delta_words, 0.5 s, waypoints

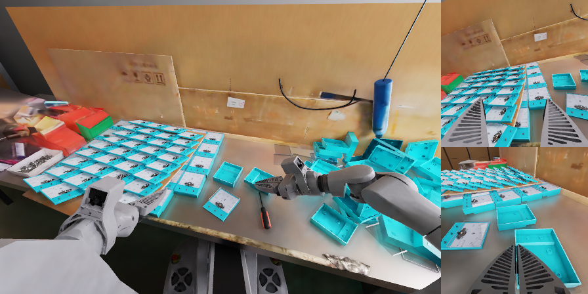R 153 543 489, -65 58 49, 60 0 80, 2. L -219 383 344, 4 38 93, 95 27 -15, 119. Base. Camera 578, 0 59 81, 100 0 0

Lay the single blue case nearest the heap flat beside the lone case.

R left 2 down 3 near 3 tipnear 1 close 2 B500500499
